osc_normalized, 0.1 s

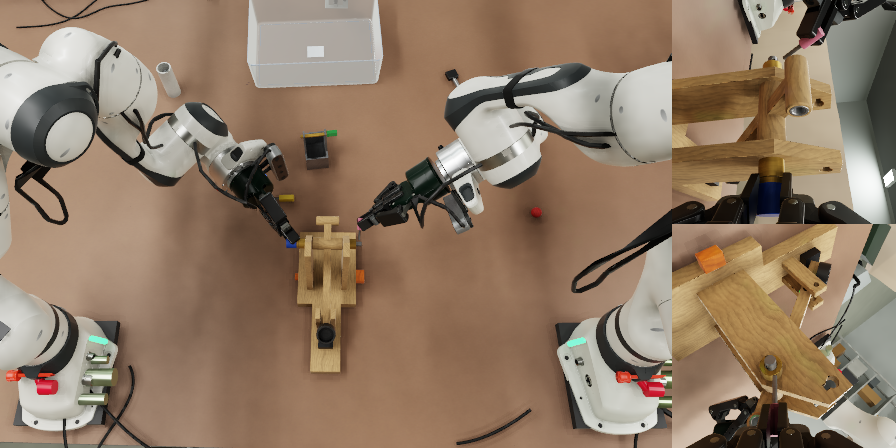R 209 -58 199, -36 81 -47, -80 -1 59, 9. L 192 82 158, -79 -61 -5, -8 3 100, 20. Camera -239 -15 1154, 42 1 -91, 0 -100 -1

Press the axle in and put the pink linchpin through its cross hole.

[0.000, 0.000, 0.000, 0.000, 0.000, 0.000, 1.00, -0.001, 0.000, 0.004, -0.001, -0.103, 0.004, 1.00]
